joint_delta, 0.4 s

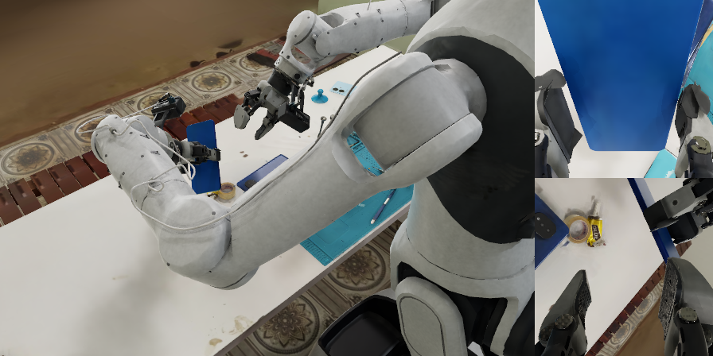R joints -8 -75 0 -83 -96 -44 -2, 422 155 206, 8 68 -73, 37 66 66, 53. L joints 52 -44 -60 -74 8 -43 -65, 466 255 149, 19 -71 -68, -72 -57 40, 73. Camera -206 626 812, 55 -46 -69, -64 -77 0

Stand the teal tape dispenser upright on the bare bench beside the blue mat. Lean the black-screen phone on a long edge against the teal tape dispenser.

R613474410577374602324492 L500500500500500500500459
